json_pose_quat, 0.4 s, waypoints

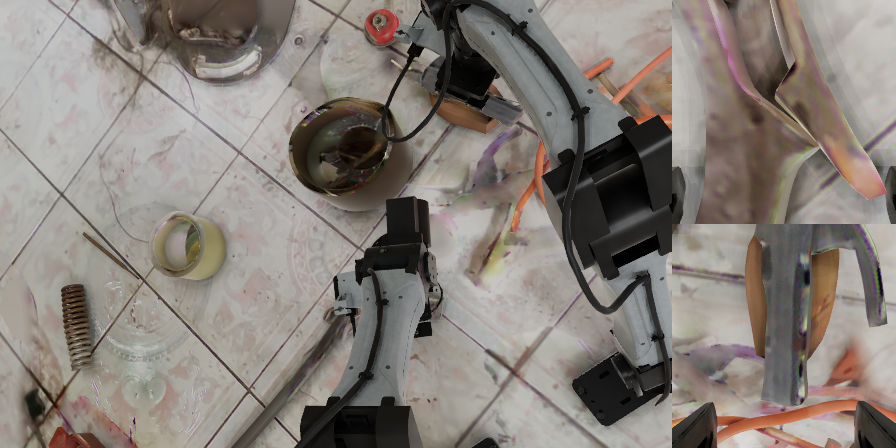R 423 -226 147, 8 4 -100, 42 -91 0, 66. L 277 60 21, 14 31 -94, 90 -44 -1, 98. Camera 118 -82 868, 34 17 -92, -53 -77 -34
{"right": {"position": [0.423, -0.226, 0.147], "rotation": [0.011, -0.976, -0.214, -0.042], "gripper": 0.066}, "left": {"position": [0.277, 0.060, 0.021], "rotation": [0.099, -0.837, -0.518, -0.145], "gripper": 0.098}}

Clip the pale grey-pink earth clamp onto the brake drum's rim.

{"left": {"position": [0.282, 0.061, 0.019], "rotation": [0.090, -0.839, -0.515, -0.148]}}
